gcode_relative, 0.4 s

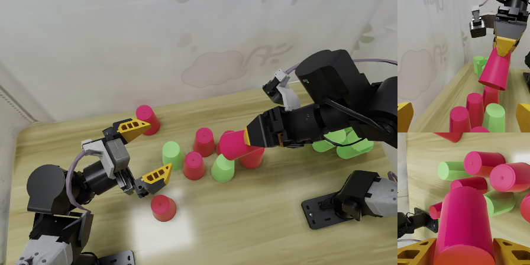R 162 -103 196, 18 65 -73, 4 -75 -66, 45. L 191 95 209, 27 -96 3, -96 -27 -2, 87. Camera -5 61 713, 37 -10 -92, -25 -97 0

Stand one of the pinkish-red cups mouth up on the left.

T1 G91 G1 X15.2 Y27.8 Z17.3 A21.5 B-17.3 C7.0 S35.0
T2 G91 G1 X-7.7 Y-14.0 Z4.4 A-1.2 B-0.8 C-4.7 S87.7
